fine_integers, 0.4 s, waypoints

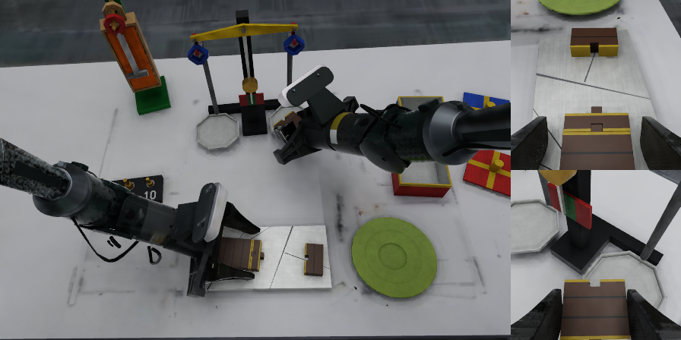R 411 -43 70, 62 47 -63, 62 -79 3, 46. L 202 43 29, -12 -80 -59, -99 14 0, 67. Camera 17 -2 569, 52 5 -85, -2 -100 -7
41051,-4337,6983,-24739,-8725,-11965,4603,20238,4258,2901,15165,-17506,7706,6655

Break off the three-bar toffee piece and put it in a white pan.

44286,-4578,6318,-25174,-7306,-12460,3572,20294,5399,3190,15135,-17351,7718,6738
